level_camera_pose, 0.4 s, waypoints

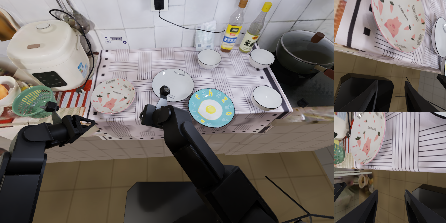R -79 491 253, -59 72 37, 79 61 7, 40. L -286 490 219, 42 72 56, 76 -61 21, 40. Base. Camera 572, -1 87 49, 100 1 0
R480623313441572537579561507040 L429623305542572556576439521040 B500500500

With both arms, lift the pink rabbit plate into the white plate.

B518507500
